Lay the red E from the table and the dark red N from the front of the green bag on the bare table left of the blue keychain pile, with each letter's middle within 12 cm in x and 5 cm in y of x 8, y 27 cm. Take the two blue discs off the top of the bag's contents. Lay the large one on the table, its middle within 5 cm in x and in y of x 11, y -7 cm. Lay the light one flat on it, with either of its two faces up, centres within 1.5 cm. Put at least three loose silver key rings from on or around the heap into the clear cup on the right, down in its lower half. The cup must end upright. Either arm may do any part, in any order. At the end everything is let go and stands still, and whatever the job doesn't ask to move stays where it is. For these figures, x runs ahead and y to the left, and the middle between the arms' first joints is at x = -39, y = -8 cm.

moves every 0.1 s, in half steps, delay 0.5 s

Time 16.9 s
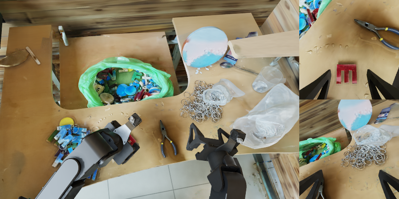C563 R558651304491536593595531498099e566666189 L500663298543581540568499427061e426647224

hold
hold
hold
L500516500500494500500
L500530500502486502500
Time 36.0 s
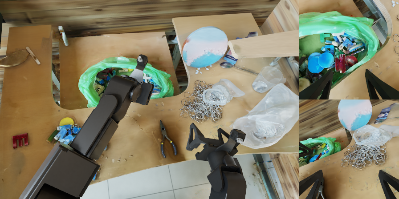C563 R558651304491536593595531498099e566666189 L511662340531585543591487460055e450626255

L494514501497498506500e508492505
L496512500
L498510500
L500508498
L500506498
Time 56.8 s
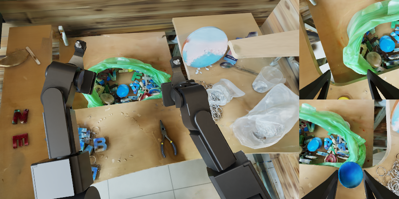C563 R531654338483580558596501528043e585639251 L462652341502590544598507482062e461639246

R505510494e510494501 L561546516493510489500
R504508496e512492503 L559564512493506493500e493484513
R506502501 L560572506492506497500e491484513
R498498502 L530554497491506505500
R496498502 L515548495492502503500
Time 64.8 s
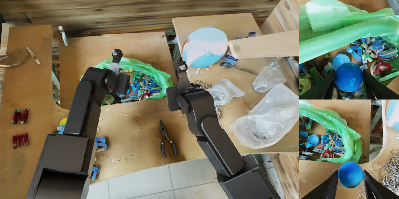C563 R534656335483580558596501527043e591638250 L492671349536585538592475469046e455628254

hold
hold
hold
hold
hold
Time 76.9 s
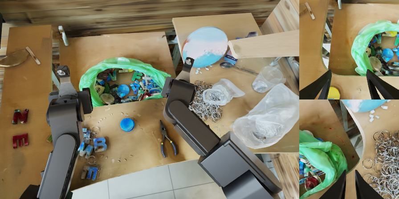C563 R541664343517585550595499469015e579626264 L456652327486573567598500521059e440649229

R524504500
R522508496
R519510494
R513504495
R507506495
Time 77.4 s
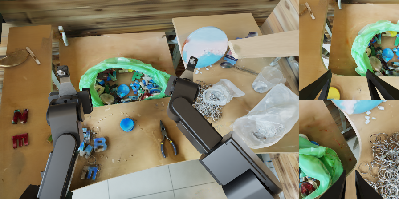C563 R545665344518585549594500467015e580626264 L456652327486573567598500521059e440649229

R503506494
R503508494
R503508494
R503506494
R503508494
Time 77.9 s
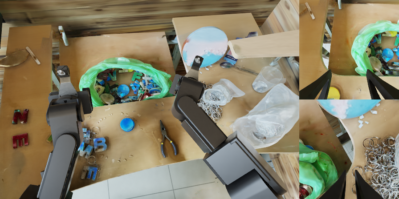C563 R548664345519585549594499465015e582626264 L456652327486573567598500521059e440649229

R501506494
R498502496
hold
hold
hold
hold
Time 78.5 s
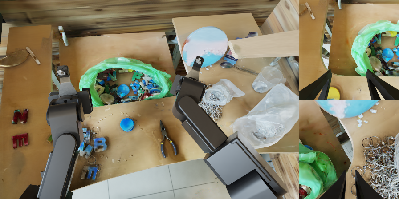C563 R549666344518586548594500465015e582626263 L456652327486573567598500521059e440649229

R498510500
R496518500
R496520496
R496522496
R498520498
R496524498
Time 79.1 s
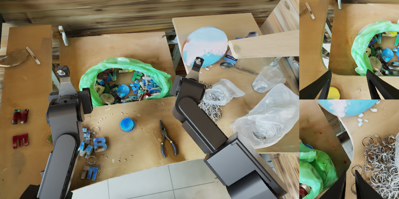C563 R548665344518585549594500466015e583627263 L456652327486573567598500521059e440649229

R496526498
R494526495
R494526495
R494520497
R494516495
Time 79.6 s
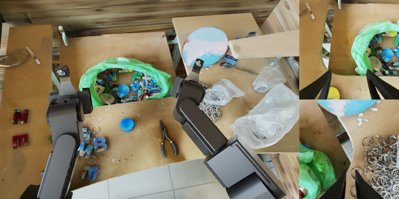C563 R549667344518584551594501466015e583628262 L456652327486573567598500521059e440649229

R494512497
R494510497
R494510497
R494510497
R496508498
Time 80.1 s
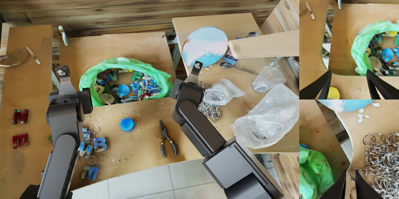C563 R549670344518585550594500466015e582629261 L456652327486573567598500521059e440649229

R498506500
hold
hold
hold
R500504500
R500508500
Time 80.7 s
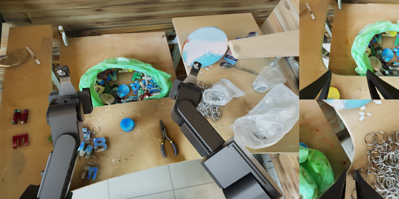C563 R548671344518585549594500465015e581629261 L456652327486573567598500521059e440649229

R500508498
R500508496
R500508496
R500508496
R500508496498500500495
R500508496498500500495
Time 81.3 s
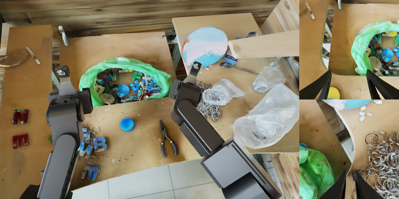C563 R548671344518585550594500465015e581629261 L456652327486573567598500521059e440649229

R500508496498500500493
R498506496500500498494
R498506496500498498495
R498506496
R500504498
R500504498
R504492502498500500504
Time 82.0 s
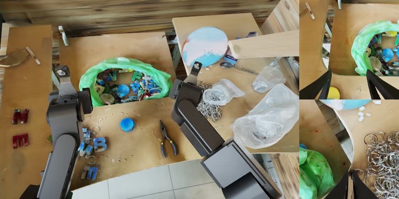C563 R549671345518585550593501465003e581629261 L456652327486573567598500521059e440649229

R503480506
R507456513
R510434521
R506430521506498499500
R511422525512500497500
R506434523512500499500
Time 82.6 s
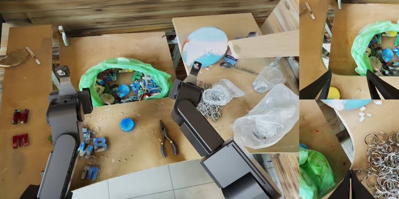C563 R548671344517586548594501465002e581629262 L456652327486573567598500521059e440649229

R498452520510498499500
R500462516508498499500
R500462516508498501500
R500462518508498501500
R500462518508498501500
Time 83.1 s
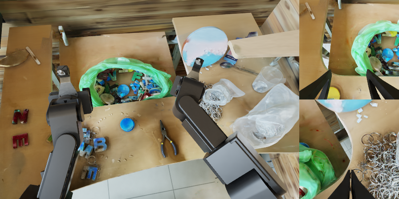C563 R549666344518587545594499465002e582626264 L456652327486573567598500521059e440649229

R503468514508498501500
R503482506
R502496502
hold
hold
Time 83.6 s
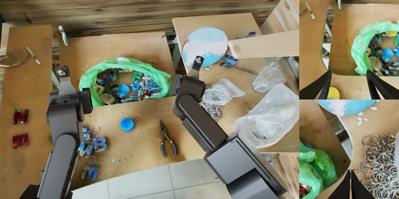C563 R548663345518587547594500465002e582625264 L456652327486573567598500521059e440649229

hold
R500480500
R498460500
R519426508
R539410512
R565428515506500497500
R569456513506498497500e559462496
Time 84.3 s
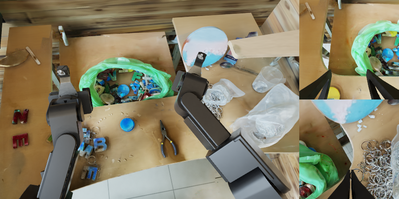C563 R548661345517587547594501465002e585622265 L456652327486573567598500521059e440649229

R568480505e557472490
R550482505
R546484507
R554490508502496500500
R570490507
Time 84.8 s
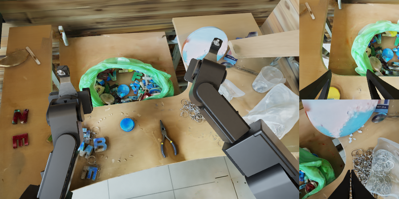C563 R558646347516586549594502466002e592615266 L456652327486573567598500521059e440649229

R566496503502502500500
R558504502
R560510502500498500500e538488480
R574516500e543490476
R575510498
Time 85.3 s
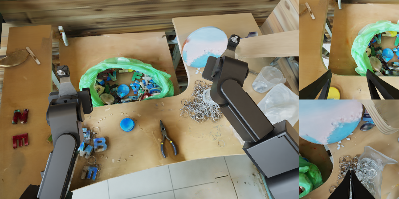C563 R573642350517584551595500469002e603611264 L456652327486573567598500521059e440649229

R564516499498502500500
R568520501
R587524497498504500500
R581526494496508498500
R575528494494506499500
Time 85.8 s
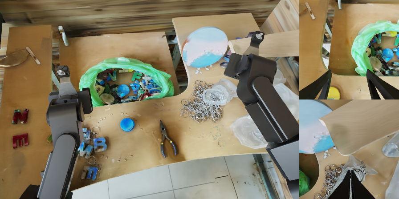C563 R588639351518582554595500470002e612608259 L456652327486573567598500521059e440649229

R570528499496500500500
R587526499
R581526492496508500500
R569530495496508500500
R548536499
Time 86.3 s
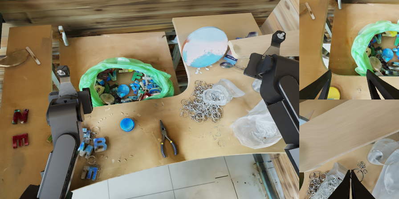C563 R600639353515581557596501473002e619606255 L456652327486573567598500521059e440649229

R553538497494504501500
R551532497496506502500
R549524497496506500500
R537520496496506502500
R531520495496506502500
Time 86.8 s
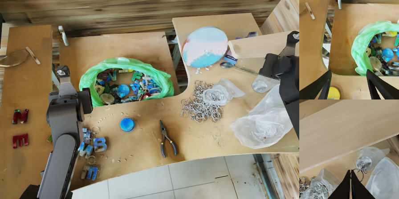C563 R613641355515580558597500475002e622604252 L456652327486573567598500521059e440649229

R526518497
R528516499
R528516499
R526512501
R522508502
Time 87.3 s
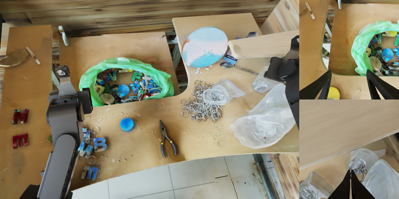C563 R620645356515581556597500474002e622604252 L456652327486573567598500521059e440649229

R516504502
R510504499
R506504499
R504504498
R506504499
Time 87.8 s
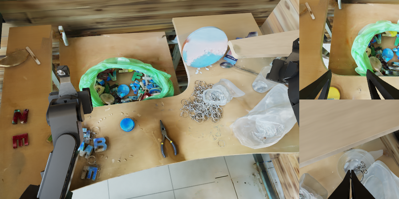C563 R624648356516582556596499474002e622604252 L456652327486573567598500521059e440649229

R504504500
R506504499
hold
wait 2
R506508501
R514514499
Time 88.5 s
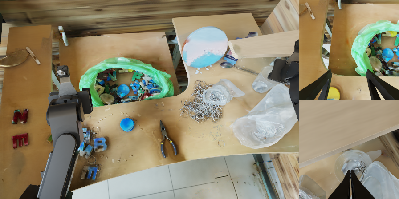C563 R625648356516582555596500472002e622604252 L456652327486573567598500521059e440649229

R516526504
R511536509
R503538510
R488534515
R489524513
R495516508
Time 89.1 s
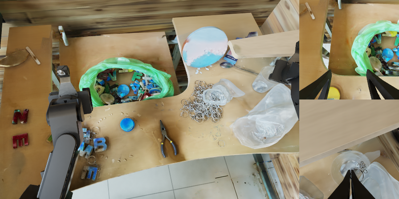C563 R628650356516581556596500473002e622604253 L456652327486573567598500521059e440649229

R500510502500500498514
R498506502500498498513
R492504501498498500508
R494504499
R494504501
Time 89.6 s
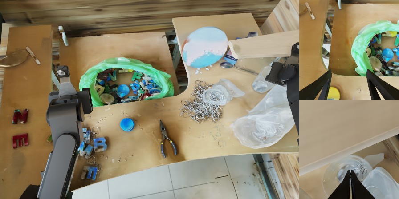C563 R628656359516582556596501471002e619604255 L456652327486573567598500521059e440649229

R492502503
R494492495
R497478490
R498458484
R500442476
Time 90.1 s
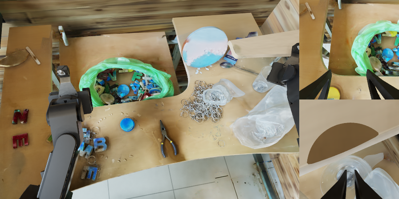C563 R629656359516581556596501471013e619604255 L456652327486573567598500521059e440649229

R481440470
R449450467
R418470475502492498500
R411482481502492498500
R412498479500494500500
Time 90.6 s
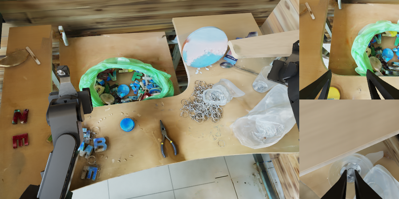C563 R627649357516582555596501471013e620604254 L456652327486573567598500521059e440649229

R405508482498494500500e479534504
R401514482496492500500e473536509
R399516482498494504500
R439508486
R443508484
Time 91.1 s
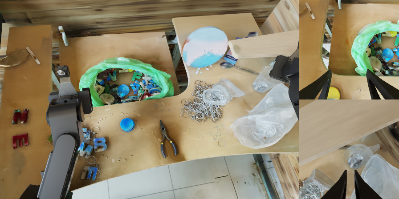C563 R616639351518581555594501467013e623604251 L456652327486573567598500521059e440649229

R434514477496498500500
R408516478496494502500
R427514486498492502500
R435510485
R436508479498500500500
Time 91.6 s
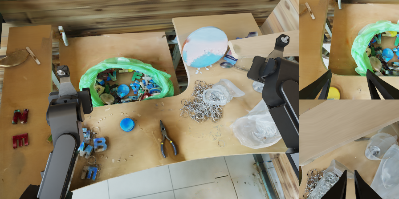C563 R601639349519582554594501466013e618609254 L456652327486573567598500521059e440649229

R418508477e471496523
R427506486498492500500e478490520
R435496489500494498500
R435490489
R411496487500494502500
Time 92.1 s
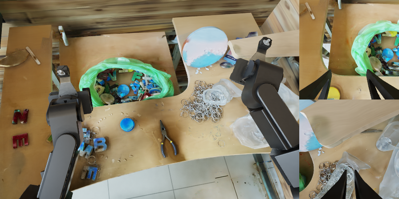C563 R584642345519584551593500464013e612611258 L456652327486573567598500521059e440649229

R429500489500492502500
R441504490e478486520
R441510486e474486521
R427512484500496498500
R441510488
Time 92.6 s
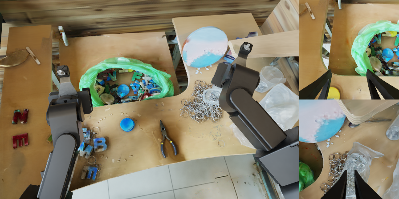C563 R570644342519585548593499464013e606610262 L456652327486573567598500521059e440649229

R443520486500494500500
R451530485
R452538481
R462552478e476526498
R492568477e491534485
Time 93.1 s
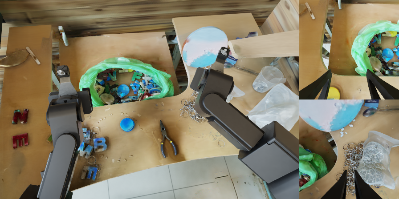C563 R555647339518586549594500465013e597610267 L456652327486573567598500521059e440649229

R508570477492502497500
R510560481492502499500
R507544487
R503536486
R499536486
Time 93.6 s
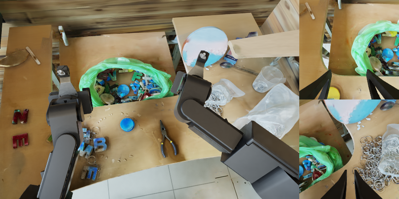C563 R545652338517584552594502467013e590613268 L456652327486573567598500521059e440649229

R501536486
R501536486
R503534486
R502536484e496532481
R501532486e496530481
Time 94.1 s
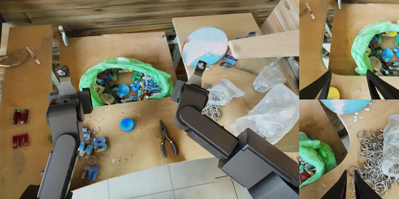C563 R548659336519584551594500466013e590618266 L456652327486573567598500521059e440649229

R500528484496502504500
R501520488
R501516490
R501516488
R501516488
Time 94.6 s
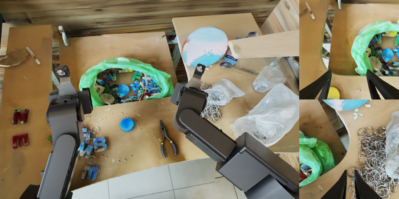C563 R548663336518584551594500466013e590621264 L456652327486573567598500521059e440649229

R499512492
R498504496
hold
hold
R498512498
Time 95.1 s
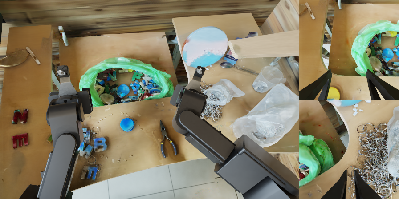C563 R548665335518585550594500465013e590623263 L456652327486573567598500521059e440649229

R498520498
R494518495
R498518498
R502516502
R504522498
R502520498
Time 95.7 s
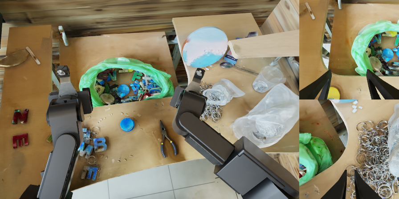C563 R548666334518585550594501466013e589625262 L456652327486573567598500521059e440649229

R502520498
R502516500
R502514498
R502510498
R502510498
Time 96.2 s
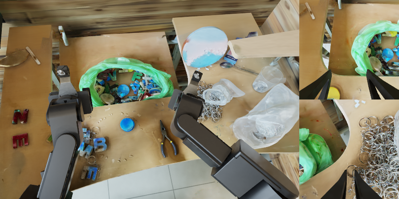C563 R547670334518585550594501466013e588627261 L456652327486573567598500521059e440649229

R502510498
R502510496
R502508496
R504508496
R504506498
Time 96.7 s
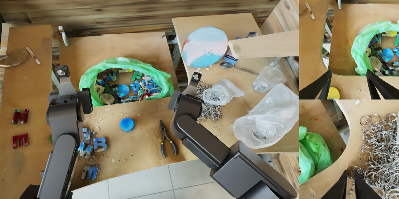C563 R547671334517585550594501466013e588628260 L456652327486573567598500521059e440649229

R504508498498500498495
R504506498498500498495
R504506496498502498494
R504506496498500498495
R502506498498500498495
R502506496
R502506498
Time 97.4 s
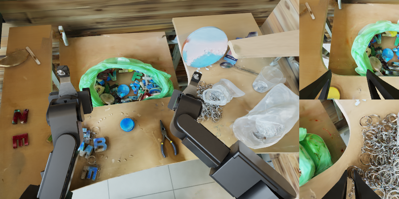C563 R547671335517584551594501465008e588628260 L456652327486573567598500521059e440649229

R500506498
R488506503498500498504
R475506507
R465506510
R461506510
R473496507
R489484507
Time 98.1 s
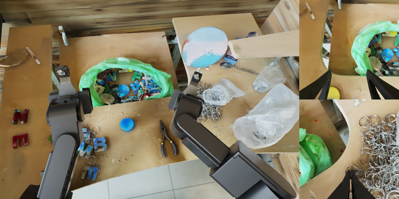C563 R547671335518584551593501464002e586628261 L456652327486573567598500521059e440649229

R501462512
R506440519
R504434519
R506428523510498499500
R504442521510498499500
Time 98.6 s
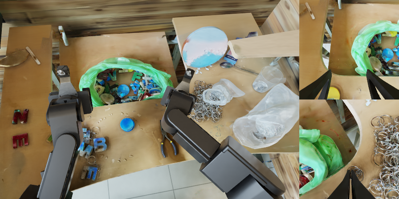C563 R541671337518585549593501464002e581626263 L456652327486573567598500521059e440649229

R498456516510496501500
R497464514508496501500
R497464514508496501500
R499466514508498501500
R499464514510498501500
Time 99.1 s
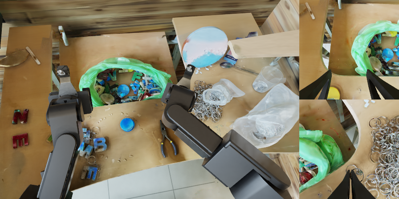C563 R542666337519587545593499464002e582622266 L456652327486573567598500521059e440649229

R499470512508498501500
R499484506
R500492504
R502496502
R500496502
hold
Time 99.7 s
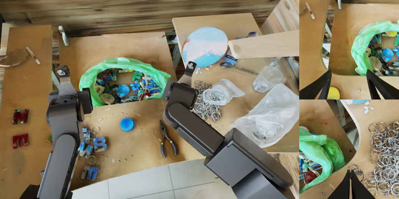C563 R541662338517586548594500465002e583621267 L456652327486573567598500521059e440649229

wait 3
R499480506
R499460512
R516434522
R532424525
R558446518
R569470509502498498500
R572490499
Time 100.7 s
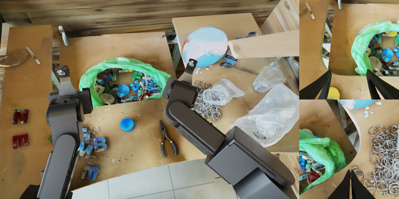C563 R541656340517586548594501465002e585617268 L456652327486573567598500521059e440649229

R543498496e537484492
R543500496e535484492
R552494501
R570488505502498500500
R558492504
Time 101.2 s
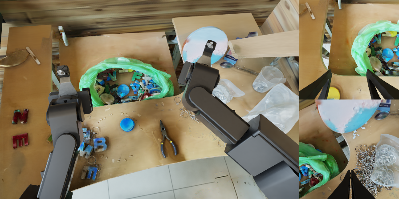C563 R555644344518584551594500467002e593609269 L456652327486573567598500521059e440649229

R552504499
R552512501498498500500
R568512503
R563520496
R563526496496504502500
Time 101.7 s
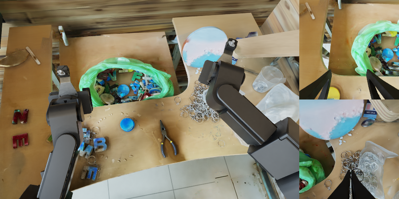C563 R569641345519584551594500466002e604606265 L456652327486573567598500521059e440649229

R562530500496498502500
R584532501
R579530496494508499500
R575530498494508499500
R568532501494502499500
